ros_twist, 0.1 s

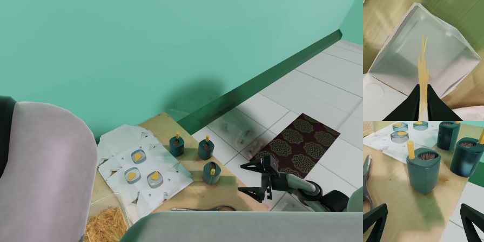R 358 -153 68, 29 89 -36, 95 -31 0, 85. L 16 453 124, -1 -6 -100, -98 18 0, 9. Base. Camera 65 60 653, 69 0 -72, 0 -100 0

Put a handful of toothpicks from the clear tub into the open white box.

right_twist: {linear: {x: 0.000, y: 0.000, z: 0.000}, angular: {x: 0.00, y: 0.00, z: 0.00}}
right_gripper: {position: 0.086}
left_twist: {linear: {x: -0.022, y: -0.047, z: -0.110}, angular: {x: -0.23, y: 0.00, z: 0.07}}
left_gripper: {position: 0.003}
cmd_vel: {linear: {x: 0.000, y: 0.000}, angular: {z: 0.00}}
